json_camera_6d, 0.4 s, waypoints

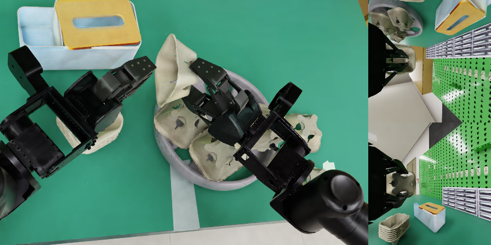R 9 -80 775, -73 -68 4, -33 41 85, 60. L -66 -87 748, 66 -55 51, 33 -40 -86, 14. Camera 887, 33 -41 -85
{"right": {"position": [0.009, -0.080, 0.775], "rotation": [0.594, -0.612, 0.522, -0.332, 0.405, 0.852], "gripper": 0.060}, "left": {"position": [-0.066, -0.087, 0.748], "rotation": [-0.677, -0.731, 0.084, 0.326, -0.400, -0.856], "gripper": 0.014}}

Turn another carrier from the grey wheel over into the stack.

{"right": {"position": [0.009, -0.080, 0.775], "rotation": [0.594, -0.613, 0.521, -0.330, 0.406, 0.852], "gripper": 0.046}, "left": {"position": [-0.022, -0.086, 0.766], "rotation": [-0.657, -0.747, 0.104, 0.340, -0.416, -0.844], "gripper": 0.017}}
